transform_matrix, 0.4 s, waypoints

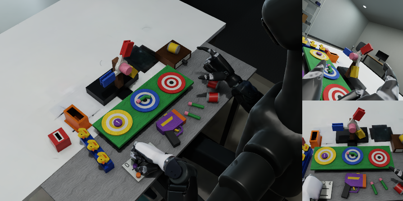R 392 -146 201, 55 81 19, 64 -56 52, 94, tips 13 71 173, 11 181 181, -2 93 119, -22 96 123, -41 100 123. L 334 238 19, 24 43 -87, 87 -50 -1, 14, tips 31 111 164, 32 149 172, 30 105 106, 50 108 102, 68 113 99. Camera -67 579 1036, 43 -45 -78, -72 -70 0
right matrix: -0.529 0.642 0.555 0.392 0.168 -0.562 0.810 -0.146 0.832 0.522 0.189 0.201; gripper: 0.094; thumb: 0.013 0.071 0.173; index: 0.011 0.181 0.181; middle: -0.002 0.093 0.119; ring: -0.022 0.096 0.123; little: -0.041 0.100 0.123
left matrix: 0.439 0.866 0.237 0.334 0.755 -0.499 0.426 0.238 0.487 -0.008 -0.873 0.019; gripper: 0.014; thumb: 0.031 0.111 0.164; index: 0.032 0.149 0.172; middle: 0.030 0.105 0.106; ring: 0.050 0.108 0.102; little: 0.068 0.113 0.099

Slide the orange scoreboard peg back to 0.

left matrix: 0.411 0.879 0.243 0.335 0.761 -0.478 0.440 0.246 0.503 0.004 -0.864 0.022; gripper: 0.005
